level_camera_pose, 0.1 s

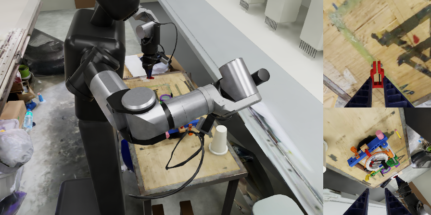R 117 603 758, -30 79 54, -90 -42 12, 24. L -70 823 1340, 2 100 -1, -34 0 -94, 18. Camera 905, 0 62 79, 100 0 0
R529651439470579554410458512024 L483706585502600499466500406018

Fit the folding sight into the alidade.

R529651440470579554410458512024 L487697575505600496458499409000
